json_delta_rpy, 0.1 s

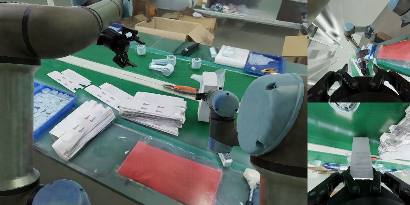R 666 127 146, 79 29 -54, -35 94 0, 68. L 519 387 347, -19 -97 -16, -33 22 -92, 87. Camera -116 9 729, 69 34 -64, 45 -89 0

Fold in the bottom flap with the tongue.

{"right": {"position": {"x": 0.0, "y": 0.0, "z": -1.4}, "grip": 0.31}}
